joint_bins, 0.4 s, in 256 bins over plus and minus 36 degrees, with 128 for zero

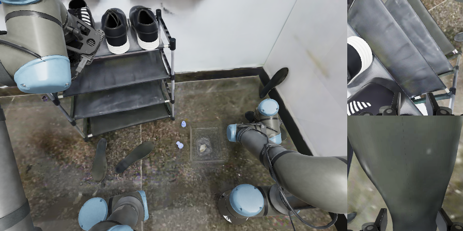R joints -93 -85 -139 -24 73 145, 420 -537 121, 31 -31 -90, -41 81 -42, 66. L joints -83 -68 -71 -96 95 125, 382 239 660, 54 15 -83, -77 48 -41, 35. Camera -111 -9 1007, 57 -4 -82, -8 -100 -1

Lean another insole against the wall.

125 92 161 122 90 56 161 128 128 128 128 128 128 102
